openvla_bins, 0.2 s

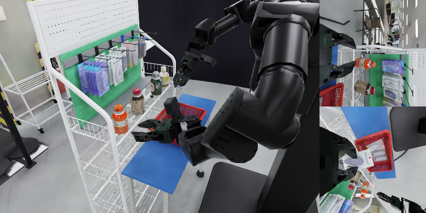R 95 -110 1124, -44 89 10, -51 -15 -85, 38. L -94 90 841, -86 3 50, 43 -49 76, 50. Camera 618, 0 -84 -54

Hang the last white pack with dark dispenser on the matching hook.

123 117 125 98 161 142 66 128 128 128 128 128 128 147
